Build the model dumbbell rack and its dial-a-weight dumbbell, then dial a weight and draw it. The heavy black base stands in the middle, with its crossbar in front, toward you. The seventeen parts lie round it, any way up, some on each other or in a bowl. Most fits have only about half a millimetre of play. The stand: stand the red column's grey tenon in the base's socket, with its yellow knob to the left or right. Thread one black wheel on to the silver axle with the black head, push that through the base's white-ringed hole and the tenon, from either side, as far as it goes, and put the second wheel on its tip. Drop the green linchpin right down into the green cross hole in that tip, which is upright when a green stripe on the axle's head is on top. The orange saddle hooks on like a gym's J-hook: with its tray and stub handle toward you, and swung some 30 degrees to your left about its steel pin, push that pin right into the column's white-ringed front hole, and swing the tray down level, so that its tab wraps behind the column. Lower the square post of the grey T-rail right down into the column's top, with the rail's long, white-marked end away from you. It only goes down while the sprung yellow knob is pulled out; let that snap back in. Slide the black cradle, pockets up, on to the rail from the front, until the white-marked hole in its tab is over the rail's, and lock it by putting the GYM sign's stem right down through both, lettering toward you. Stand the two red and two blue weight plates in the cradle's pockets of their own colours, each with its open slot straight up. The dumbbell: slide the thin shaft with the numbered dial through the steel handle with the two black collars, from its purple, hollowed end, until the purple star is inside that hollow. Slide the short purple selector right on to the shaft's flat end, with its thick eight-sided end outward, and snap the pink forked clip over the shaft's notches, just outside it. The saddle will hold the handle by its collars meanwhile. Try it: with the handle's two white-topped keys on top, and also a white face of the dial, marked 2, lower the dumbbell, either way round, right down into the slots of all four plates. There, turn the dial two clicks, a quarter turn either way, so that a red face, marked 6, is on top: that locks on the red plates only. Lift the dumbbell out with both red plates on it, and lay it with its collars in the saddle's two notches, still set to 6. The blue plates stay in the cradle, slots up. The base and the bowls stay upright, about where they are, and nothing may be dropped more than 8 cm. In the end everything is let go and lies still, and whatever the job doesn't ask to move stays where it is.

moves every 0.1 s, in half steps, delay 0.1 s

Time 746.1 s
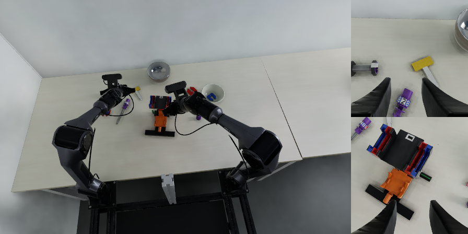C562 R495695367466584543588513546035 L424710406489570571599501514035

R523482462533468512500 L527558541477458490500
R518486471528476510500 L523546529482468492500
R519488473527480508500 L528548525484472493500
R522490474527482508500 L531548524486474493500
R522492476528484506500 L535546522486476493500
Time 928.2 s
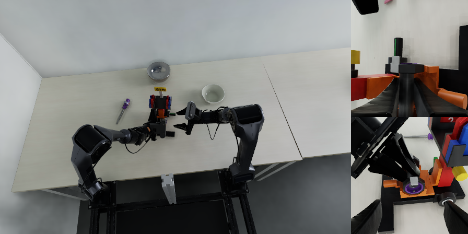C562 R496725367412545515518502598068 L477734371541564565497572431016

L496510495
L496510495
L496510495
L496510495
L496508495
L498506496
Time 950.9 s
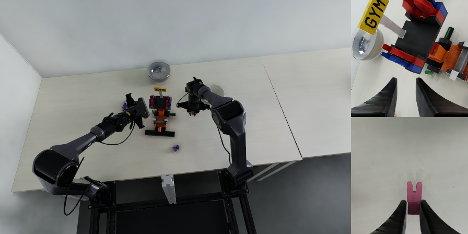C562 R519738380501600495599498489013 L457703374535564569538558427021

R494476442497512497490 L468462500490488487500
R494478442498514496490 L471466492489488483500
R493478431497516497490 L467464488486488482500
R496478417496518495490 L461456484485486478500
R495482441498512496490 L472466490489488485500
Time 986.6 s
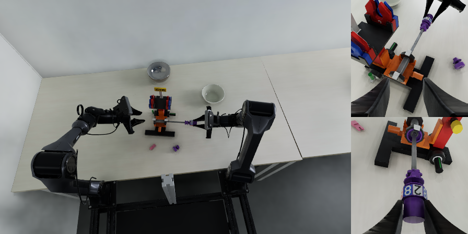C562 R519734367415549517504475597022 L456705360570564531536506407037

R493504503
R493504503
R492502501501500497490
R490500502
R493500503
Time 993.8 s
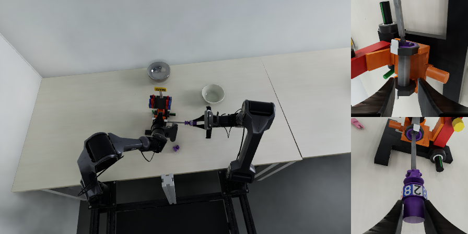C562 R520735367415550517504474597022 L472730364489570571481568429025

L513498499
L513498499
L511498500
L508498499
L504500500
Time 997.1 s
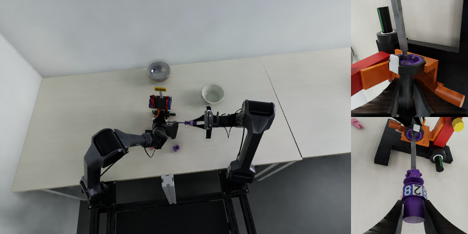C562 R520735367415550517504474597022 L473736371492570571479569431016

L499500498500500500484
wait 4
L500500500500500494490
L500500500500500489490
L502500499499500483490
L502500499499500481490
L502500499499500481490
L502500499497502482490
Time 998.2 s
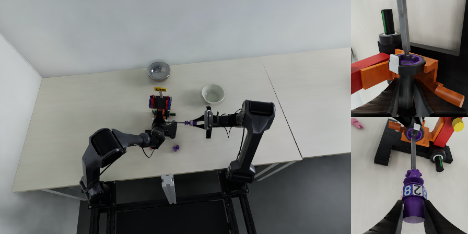C562 R520735367415550517504474597022 L474736371498570571485570431016

L502500499497502482490
L502500499497500482490
L502500499499500487490
L500500500500500494490
hold
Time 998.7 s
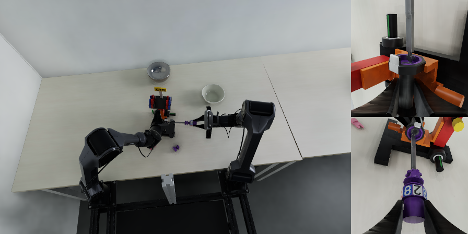C562 R520735367415550517504474597022 L474736371505571571493571430016

hold
hold
R499500498503502501490
R500500496503506503490
R499500492503508503490
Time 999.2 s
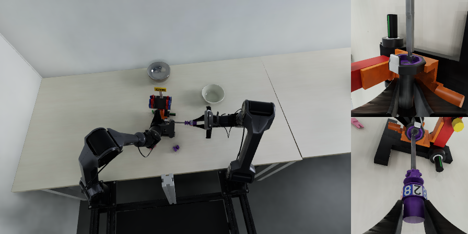C562 R520735368415550518504473596022 L474736371506571570493571430016

R498500490503508503490
R494500492501506502490
R493500494
R490498496
R489498494
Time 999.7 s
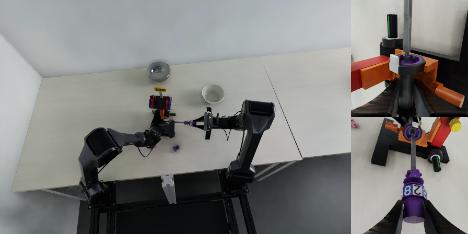C562 R519735367415549522508471595022 L474736371506571570493571430016

R489500494
R491500495
R491500495
R490498497
R488498496
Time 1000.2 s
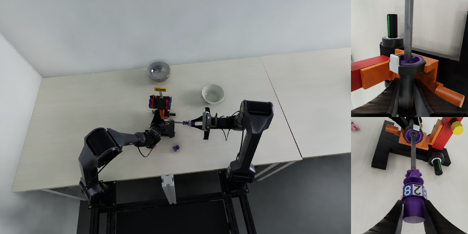C562 R517735367415548521508471595022 L474736371506571570493571430016

R484500498
R488500498
R487498499
R487498499
R488498498
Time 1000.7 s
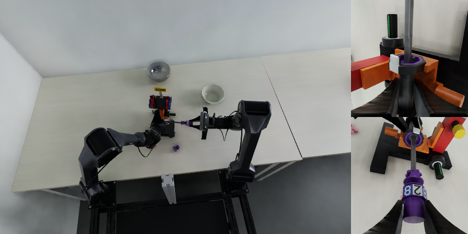C562 R514735367415548521508471595022 L474736371506571570493571430016

R487498499
R487498499
R488498498
R487498499
R485498500
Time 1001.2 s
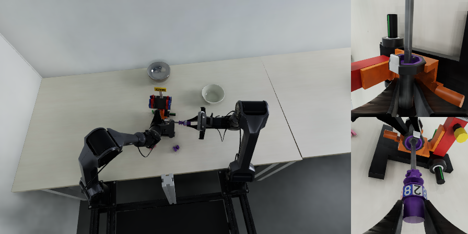C562 R511736367415548521508471596022 L474736371506571570493571430016

R487498501
R487498499
R487498499
R489498500
R487498501
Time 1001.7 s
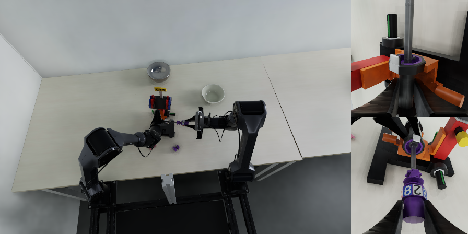C562 R508736367415548522508472596022 L474736371506571570493571430016

R486498502
R487498501
R486498502
R486500502
R487500501
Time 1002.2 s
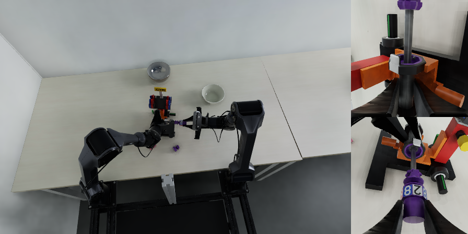C562 R506735368415548522508472596022 L474736371506571570493571430016

R487500501
R486500502
R487500501
R486500502
R486500502
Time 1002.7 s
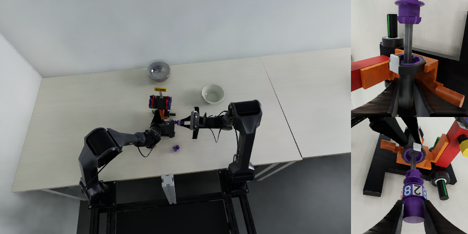C562 R503735368415548522508471595022 L474736371506571570493571430016

R487500501
R486500502
R485500500
R487500501
R486500502
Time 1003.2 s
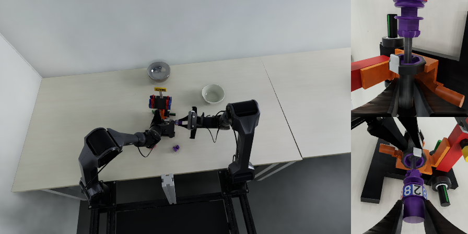C562 R500735368415548522508471595022 L474736371506571570493571430016

R486500502
R487500501
R486500502
R483500501
R486500502
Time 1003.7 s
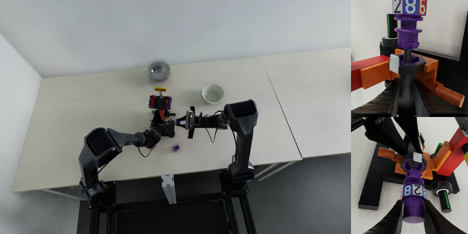C562 R497735368415549522508471595022 L474736371506571570493571430016

R486500502
R486500502
R487500501
R486500502
R483500501
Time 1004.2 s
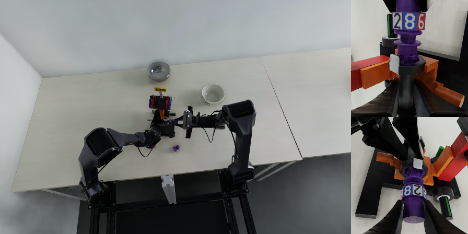C562 R495735369416549522508471595022 L474736371506571570493571430016

R486500502
R492500501
R496500500
R496500500
R496500500
R496500500
R500500500
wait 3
L500500500500500500514
R502500499 L500500500500500500510
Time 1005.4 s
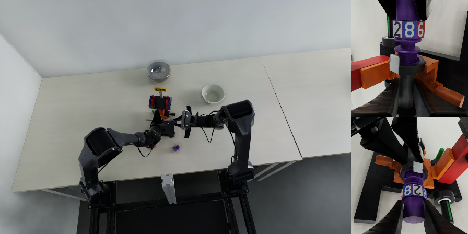C562 R493735369416549522508471595022 L474736371506571570493571430017

L500500500500500500507
hold
L500490489
L500482478
L497474471
L498468468
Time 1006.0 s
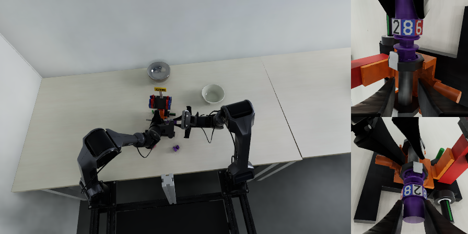C562 R493735369416549522508472596022 L474734368506571570493570429025

L497466471
L495468472
L467486472493492505500
L441506472486482508500
L429516475482478509500
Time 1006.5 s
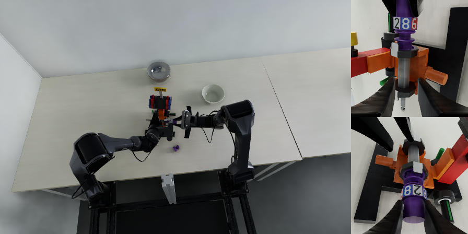C562 R493735369416549522508472596022 L472730363505572569494569428025

L423520471480476510500
L421520465480474508500
L430516466482476508500
L432516456478476505500
L432514450477474501500
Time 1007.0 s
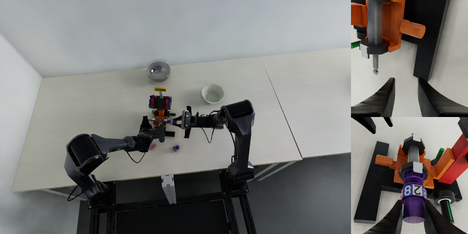C562 R493735369416549522508472596022 L457734356490581558502558419025

L443512452478478500500
L450514443476476495519
L457514431473476487519
L470510448480482489510
L489510446480482482500
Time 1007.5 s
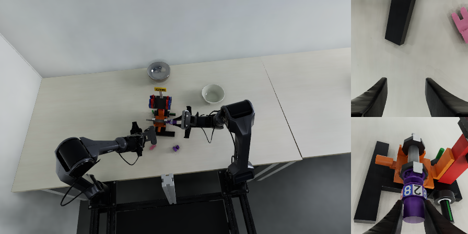C562 R493735369416549522508472596022 L446737345484590542518544412043

L504512442481482475500
L528512437481482465500
L546514438483484457500
L567510453489488453500
L580508463493492451500
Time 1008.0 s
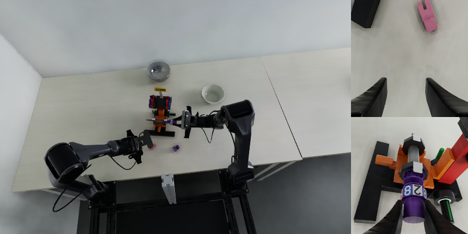C562 R493735369416549522508472596022 L447739334496596528537527411043

L593504473497494450500
L599500479500494448500
L602496486505496448500
L605496492505494448500
L602494497507492449500
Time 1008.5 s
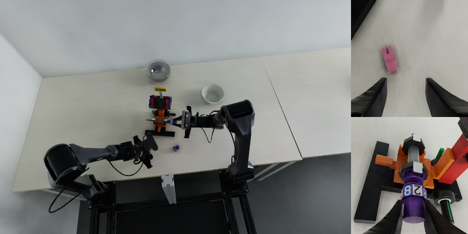C562 R493735369416549522508472596022 L464740329526593528549512414043

L595492500509494453500
L568492502510496468500
L556490510515494472500
L548490513513492473500
L548490511513494473500
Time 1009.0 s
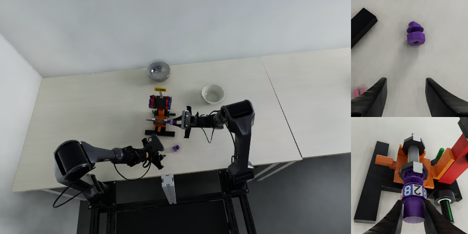C562 R493735369416549522508472596022 L479740329547582533554503416043

L539490510511494478500
L532490509509494481500
L525492509508494484500
L523492510508494484500
L523492510509494485500
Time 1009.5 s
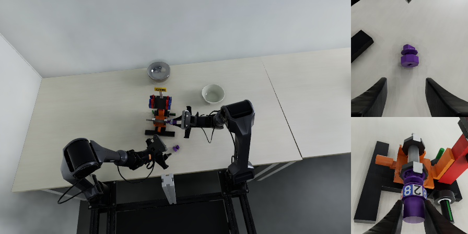C562 R493735369416549522508472596022 L486738331556572540557501418043

L523490510509494485500
L522490511509496485500
L516492508508496488500
L510494504505498491500
L507496501504498494500
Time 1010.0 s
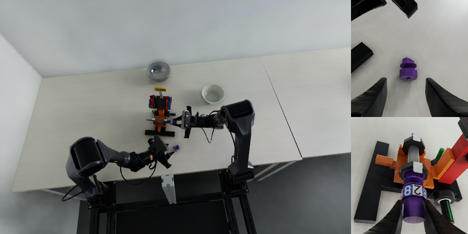C562 R493735369416549522508472596022 L489737332560566545559501419043

L505498502
L504498500
L504498500
L503498501
hold
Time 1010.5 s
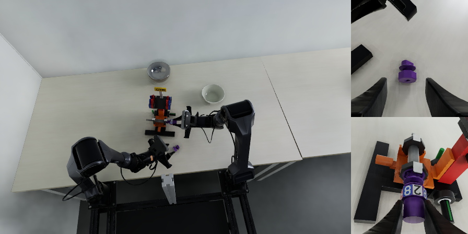C562 R493735369416549522508472596022 L490737332561565546560501420043

hold
hold
hold
L507508501
L513516505498502496500
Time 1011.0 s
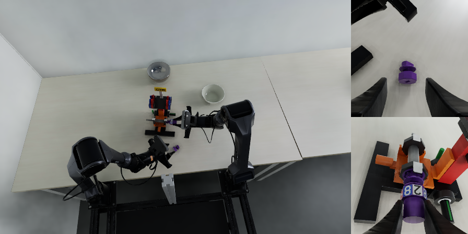C562 R493735369416549522508472596022 L490738332561565546560501420043

L519522509
L523520514
L521508513
L519504514
L517504515503500497500
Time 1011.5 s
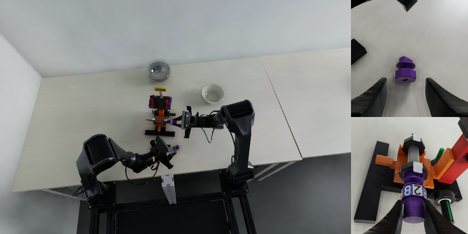C562 R493735369416549522508472596022 L491743333561565545560499420043

L517508515
L517508515
L514504514
L516502513
L516504513
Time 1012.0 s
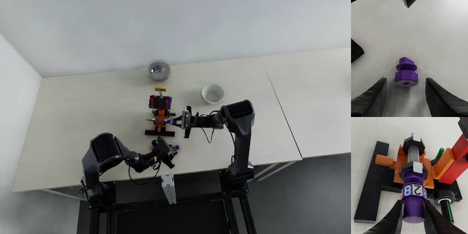C562 R493735369416549522508472596022 L493746334561565545560499420043

L516504513
L513500510
L510494509
L509492507
L509492507
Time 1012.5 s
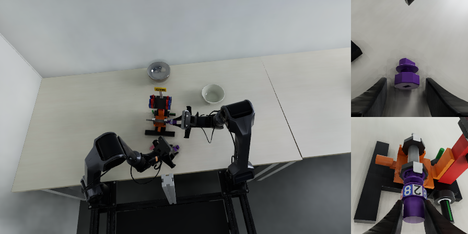C562 R493735369416549522508472596022 L494747335561565545560499420043

L509492507
L507494506
L503496503
hold
hold
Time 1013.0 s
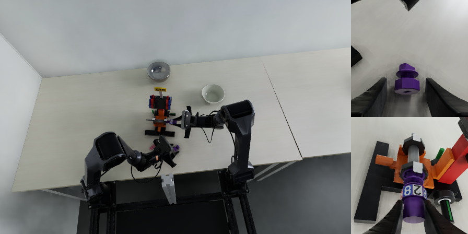C562 R493735369416549522508472596022 L495746335562564545560499420043

L503498501500500500460
L503498501500500500460
L500500500500500500471
L497502499500500500475
L497502499500500500475
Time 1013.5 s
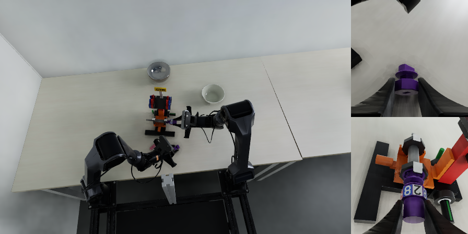C562 R493735369416549522508472596022 L495746336562564546560499420025

L497500499500500500475
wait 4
L499486498
L499470498
L499460498
L497458497
L459444495508502503490
L424428494516506502490
